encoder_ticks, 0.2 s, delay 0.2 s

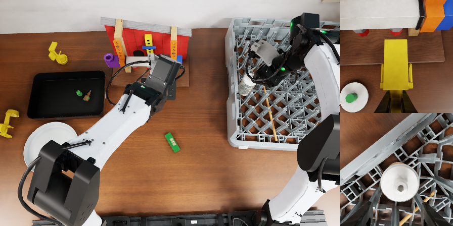R joints -9 116 105 -67 -16 -54, 442 -277 146, 24 24 -94, 72 -70 1, 46. L joints -31 106 78 -26 -17 -22, 432 43 129, 62 -6 -79, -7 -100 2, 10. Camera 70 27 792, 36 -1 -93, -4 -100 0
1942,3373,3245,1289,1868,1439,46,1700,3257,2933,1757,1860,1797,10

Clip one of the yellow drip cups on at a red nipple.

1942,3373,3245,1289,1868,1439,46,1707,3302,2987,1765,1843,1805,0
